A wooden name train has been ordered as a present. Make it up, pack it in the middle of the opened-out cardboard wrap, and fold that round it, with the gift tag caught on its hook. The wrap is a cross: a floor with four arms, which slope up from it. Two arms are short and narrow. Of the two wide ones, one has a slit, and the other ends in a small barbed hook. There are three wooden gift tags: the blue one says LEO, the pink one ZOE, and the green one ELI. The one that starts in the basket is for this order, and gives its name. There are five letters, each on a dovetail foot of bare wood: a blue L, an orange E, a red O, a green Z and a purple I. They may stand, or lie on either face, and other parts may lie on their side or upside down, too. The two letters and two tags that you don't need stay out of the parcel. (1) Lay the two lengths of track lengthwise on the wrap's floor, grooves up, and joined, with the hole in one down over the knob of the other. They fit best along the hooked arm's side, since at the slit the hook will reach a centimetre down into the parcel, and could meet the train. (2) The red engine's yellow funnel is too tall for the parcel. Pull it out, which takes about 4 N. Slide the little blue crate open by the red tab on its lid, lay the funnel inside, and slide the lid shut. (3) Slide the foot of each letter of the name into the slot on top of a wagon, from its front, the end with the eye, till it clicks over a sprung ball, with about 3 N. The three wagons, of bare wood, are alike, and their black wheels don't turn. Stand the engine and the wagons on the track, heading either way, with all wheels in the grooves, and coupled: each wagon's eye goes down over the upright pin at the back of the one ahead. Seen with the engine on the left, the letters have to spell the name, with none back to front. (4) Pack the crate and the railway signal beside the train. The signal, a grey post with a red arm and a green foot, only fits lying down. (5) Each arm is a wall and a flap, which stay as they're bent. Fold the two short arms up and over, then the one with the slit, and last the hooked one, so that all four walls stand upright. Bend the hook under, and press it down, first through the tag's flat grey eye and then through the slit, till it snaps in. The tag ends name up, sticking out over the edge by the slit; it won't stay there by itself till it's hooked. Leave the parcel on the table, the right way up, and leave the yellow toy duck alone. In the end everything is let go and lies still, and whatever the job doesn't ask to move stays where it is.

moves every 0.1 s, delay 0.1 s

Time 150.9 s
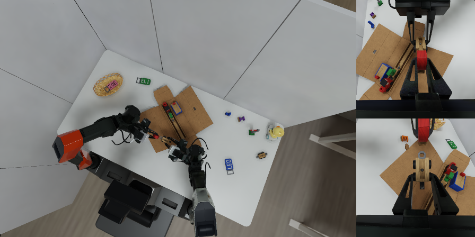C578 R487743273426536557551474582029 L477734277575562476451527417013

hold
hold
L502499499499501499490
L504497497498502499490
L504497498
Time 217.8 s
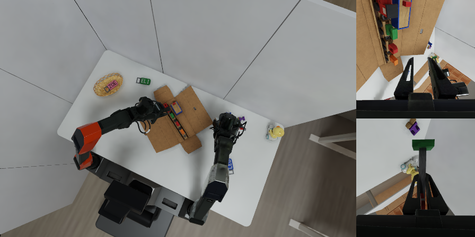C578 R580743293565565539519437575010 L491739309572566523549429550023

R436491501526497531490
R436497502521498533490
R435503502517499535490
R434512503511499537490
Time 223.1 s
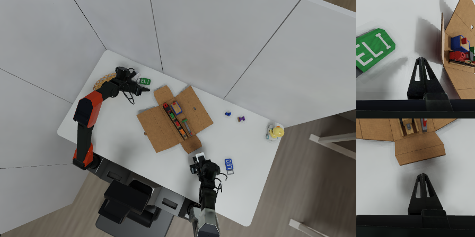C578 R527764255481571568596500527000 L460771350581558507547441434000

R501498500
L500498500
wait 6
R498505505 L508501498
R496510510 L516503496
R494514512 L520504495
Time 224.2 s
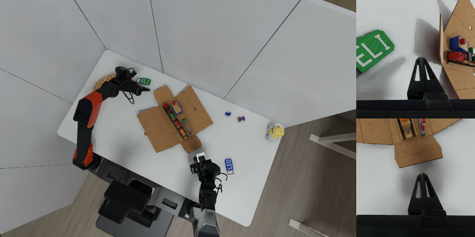C578 R527763256482569570597500526000 L461770350582557507547441434000

R494517511497499499500 L520505495
R494517512497499499500 L518507496
R493517513 L519507495
R493503512 L515495492
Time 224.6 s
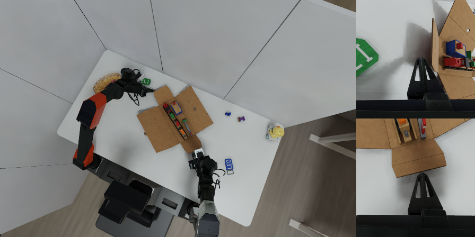C578 R526767261482569570597499525000 L469770348582557507546441434000

R492489511 L510484490
R491480514 L507481487
R490479517 L508480486
R489483517 L509484484
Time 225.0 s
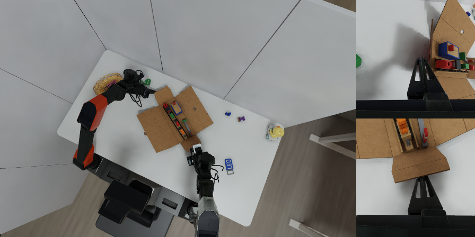C578 R523764266482571568597500525000 L472765345582557507546441434000

R488486517 L510487483
R487489518 L511489481
R487492518 L512490480
R487496519 L512493479
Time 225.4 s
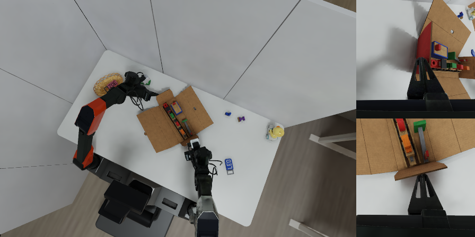C578 R520758272482570569597500525000 L476760339582557507547441434000

R487498520 L512496479
R489501515 L509498483
R492503510 L507500487
R493504508 L505501491
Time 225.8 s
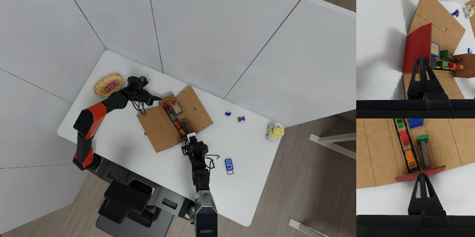C578 R516756278482570569597500526000 L479758332582557507547441434000

R494504508 L505502491
R494505507 L505503491
R494506507 L505504491
R494507505 L505505490
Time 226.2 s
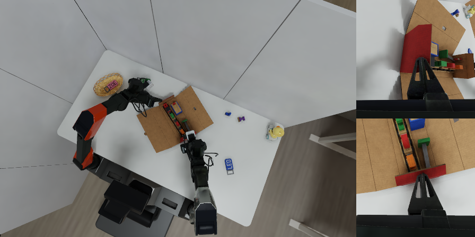C578 R515757280482570569597500526000 L480758330582557508547442434000

R495507504 L505507490
R496508503 L505508491
R496509502 L504509492
R496509502 L504510492
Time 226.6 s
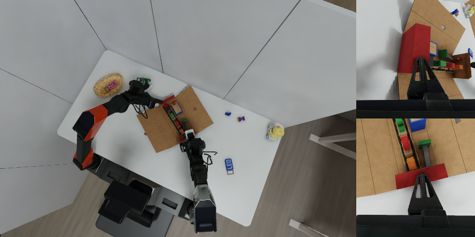C578 R514758282482570569597500526000 L481759329582556508547442433000

R497509501 L503511493
R497508500 L502511494
R497508499 L502510494
R497507499 L502509495
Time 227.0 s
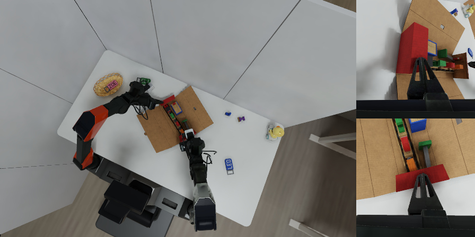C578 R514759283482569570597499526000 L482759328583556508546442433000

R497506499 L502509495
R498506499 L501509495
R498505499 L501509495
R498505498 L501507497
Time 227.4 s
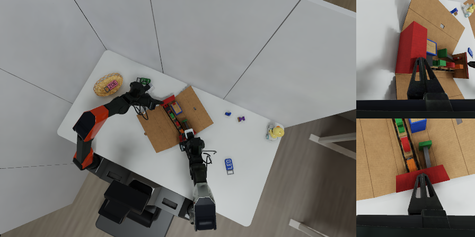C578 R514759283482569570597499526000 L482760327582556507546442433000

R498504498 L500505499
R499504498 L499503500
R499503498 L499503500
R500502499 L499502500
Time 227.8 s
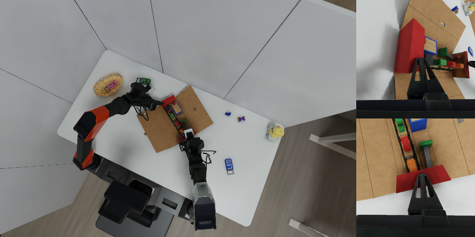C578 R513760283482570570597499526000 L482761327582556507546442433000

L499502500
hold
hold
hold
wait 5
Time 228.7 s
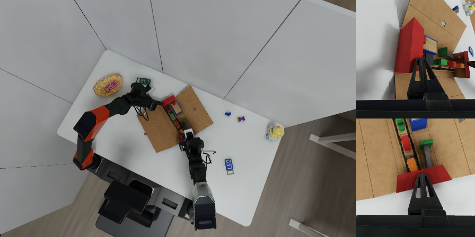C578 R513760283482570569597499526000 L482761327582557507546442433000

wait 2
R501492500 L500491501
R502484500 L501482501
R521478502500501507500 L512478486510495503500
R540473505500503514500 L523475471520490505500
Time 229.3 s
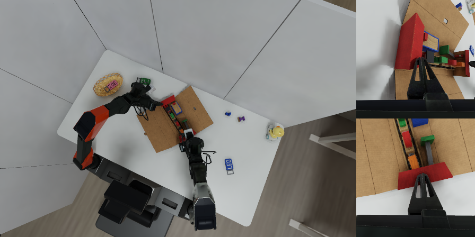C578 R513760281479573565596503527000 L481762326579561509552444435000

R556484509499503524500 L532477449523490505500
R558498511498500533500 L534481445524489503500
R569516518498502534500 L536485442523488501500
R575526525499504532500 L537486441523488500500
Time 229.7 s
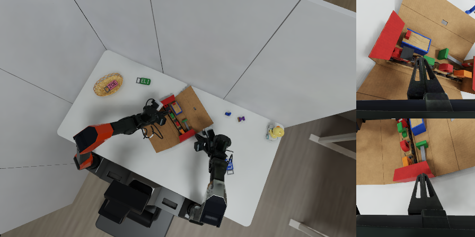C578 R528753282448560561585540533000 L490758312564562545572473436000

R568534528500505522500 L538488440523487499500
R559541529500506514500 L540490438523486498500
R537534522500503507500 L538490441521489496500
R524526516 L534492446518491495500
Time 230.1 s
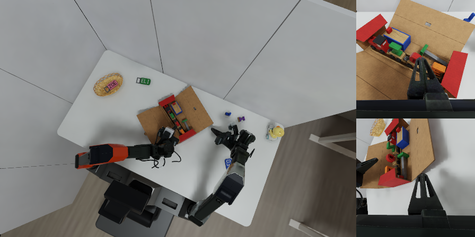C578 R549762291435543563571563530000 L502756291547542577586497449000

R512513509 L525494463513493494500
R507502506 L519495475508496494500
R504497504503501498500 L510492489503498495500
R504495504503501498500 L507490496500501495500
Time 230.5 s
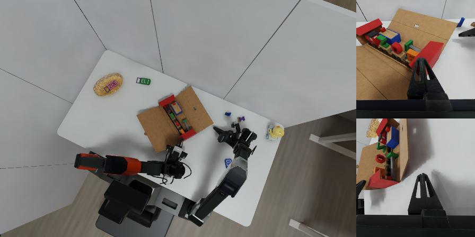C578 R552768294435543563570566528000 L509759278539527588591504458000

R503495503503501498500 L504488499499501496500
R503495503503500498500 L504488499499501496500
R503495502 L504488499499501496500
R502497502 L504488500499501495500
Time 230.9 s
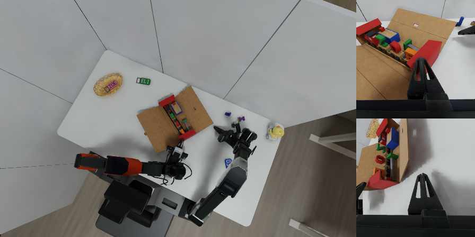C578 R553768294435542564571565529000 L509759278539527588591504458000

R501498501 L503490500499500496500
L502495500
hold
hold
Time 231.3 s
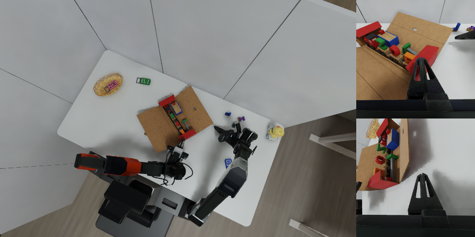C578 R553767295436542564571564529000 L510756278540526588591501458000

hold
L498510499
L497519499
L497519500
L498516501
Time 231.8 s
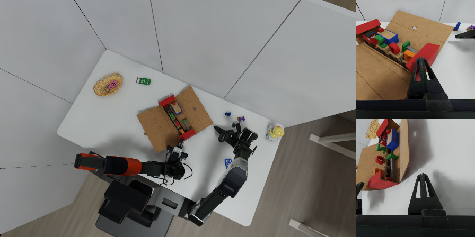C578 R553767295436542564571564529000 L510758278541525588591499458000

L499510501
L500507501
L500505501
L499505501
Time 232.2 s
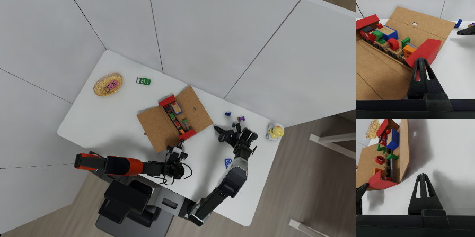C578 R553767295436542564571564529000 L509761277541525588591498458000

L499505501
L499505501
L499505501
L499505501
L499504501
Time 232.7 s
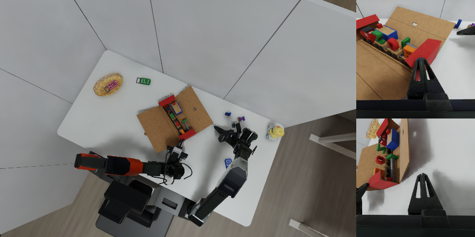C578 R553767295436542564571564529000 L509761277541525588591498458000

L499504501
L499504501
L500504500
L500504500
L500504500
R494501504 L500504500
R488502508 L500504500
R483504510 L500503500
R483505510 L500503500
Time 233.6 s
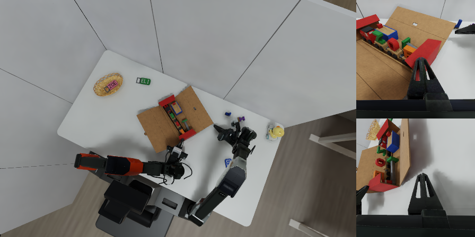C578 R552767297436541565571564529000 L509761278541525588591498458000

R484505510 L500504500
R484505510 L500503500
R484492502498499500500 L500503500
R483479495 L500503500
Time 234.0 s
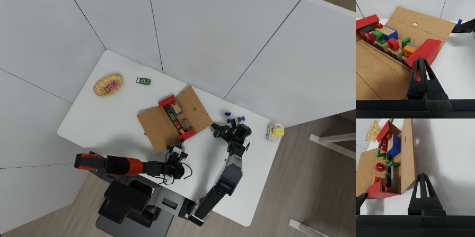C578 R546767301436542565571564530000 L509761278541525588591498458000

R482471491 L500503500
R479467490 L500503500
R477471489 L500503500
R476474488 L500503500
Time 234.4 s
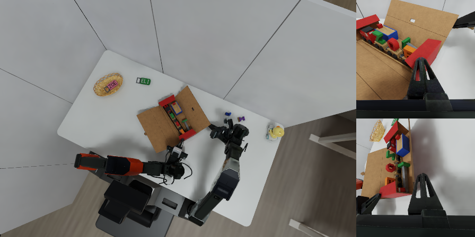C578 R541760298436543564571565528000 L509761278541525588591498458000

R474478486 L500503500
R473481485 L500503500
R471485484 L500503500
R471487484 L500503500
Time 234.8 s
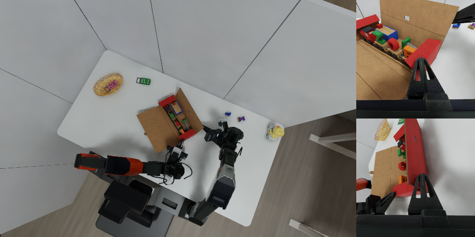C578 R531753293436543564571565527000 L509761278541525588591498458000

R475491486 L500503500
R480493489 L500503500
R483498491 L500503500
R482501490 L500503500
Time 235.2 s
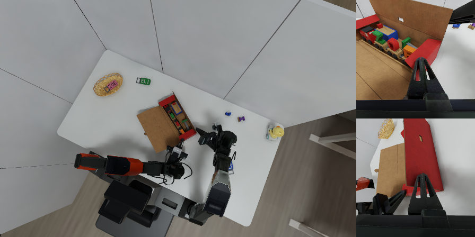C578 R525751289437543564572564528000 L509761278541525588591498458000

R483505490 L500503500
R484506491 L500503500
R486508492 L499503500
R487510492 L500503500
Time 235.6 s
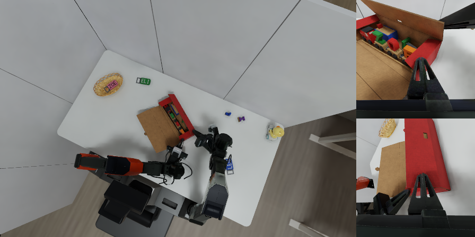C578 R521752287437542565572563529000 L509761278541525588591498458000

R488514493 L500503500
R489516493 L500503500
R491516494 L500503500
R492516494497500501500 L500503500
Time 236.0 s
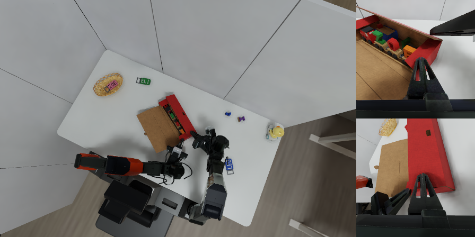C578 R518754286437541566572562531000 L509761278541525588591498458000

R494514495497500501500 L500503500
R494512495497499501500 L500503500
R496510496497499501500 L500503500
R496509496496499501500 L500503500
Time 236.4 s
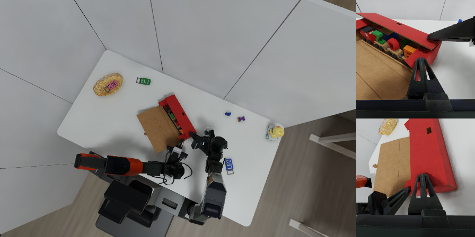C578 R517756285437540566572562531000 L509761278541525588591498458000

R497509497496500501500 L500503500
R497508497496500501500 L500503500
R497508497497499501500 L500503500
R497507497 L500503500
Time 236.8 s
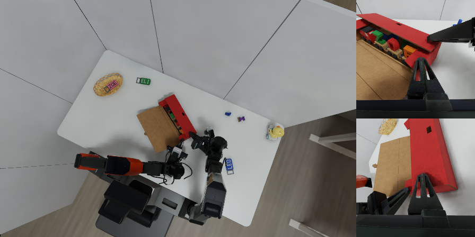C578 R517757285436541565572563531000 L509761278541525588591498458000

R498505497 L500503500
R499503498 L500503500
L500503500
L500503500
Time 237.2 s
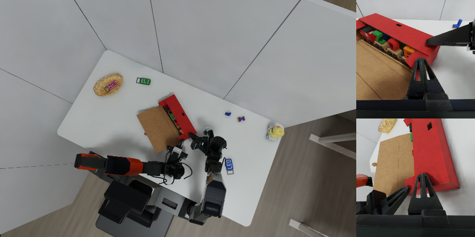C578 R516758285435541564571564530000 L509761278541525588591498458000

L500491499
L500479499
L486467512497500501500
L473457524494500500500
